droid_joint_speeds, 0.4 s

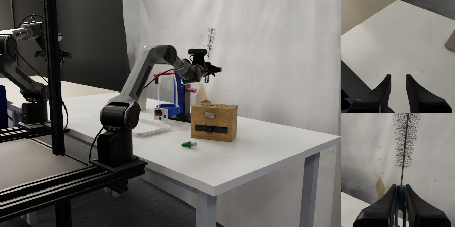R joints 14 138 -108 -11 -31 11, 639 -34 239, 89 44 10, 45 -90 -1, 14. L joints 35 34 -37 -1 51 0, 153 417 241, 56 47 -68, 62 -78 -3, 25. Camera -523 -1103 349, 65 73 -20, 75 -66 0

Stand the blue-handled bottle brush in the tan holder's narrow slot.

[0.02, 0.11, 0.08, 0.06, -0.18, -0.09, 1.00, 0.00, 0.00, 0.00, 0.00, 0.00, 0.00, 0.74]
